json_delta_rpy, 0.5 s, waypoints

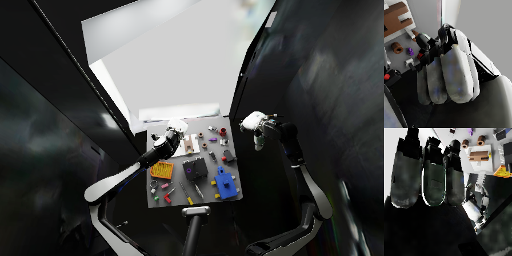R 479 -271 199, -40 44 -80, -89 -38 24, 96, tips 42 131 72, 46 7 83, 23 78 2, 36 76 -13, 48 75 -28. L 512 86 155, -9 -29 -95, 96 -29 0, 41, tips 30 -108 65, 35 -45 72, 9 -85 -1, 27 -83 -16, 40 -82 -29. Camera 74 8 1189, 43 0 -90, -4 -100 -2

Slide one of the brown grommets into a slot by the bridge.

{"right": {"position": {"x": 0.1, "y": 0.2, "z": 0.3}, "rotation": {"roll": 0.1, "pitch": 0.0, "yaw": 0.0}}, "left": {"position": {"x": 43.9, "y": -137.7, "z": -82.1}, "rotation": {"roll": 19.7, "pitch": -6.8, "yaw": -18.2}, "grip": 0.38, "thumb": {"thumb_x": 0.0, "thumb_y": -0.5, "thumb_z": 0.1}, "index": {"index_x": 0.0, "index_y": 0.5, "index_z": 0.1}}}
